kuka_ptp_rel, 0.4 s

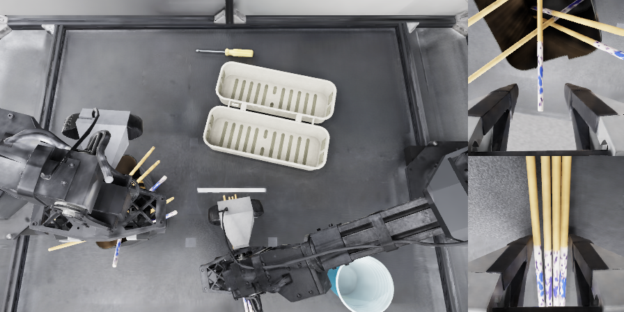R joints 19 33 0 -1 57 99, -153 -26 13, -1 1 -100, 20 -98 -1, 28. L joints -12 -3 13 -8 89 -103, -86 172 204, -10 20 -98, 3 -98 -20, 37. Camera -123 -4 691, 28 0 -96, 0 -100 0

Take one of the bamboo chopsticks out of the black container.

R: PTP_REL {A1 1.05, A2 -1.68, A3 -1.03, A4 -1.17, A5 1.37, A6 0.57}
R: GRIP(14.9)
L: GRIP(35.6)
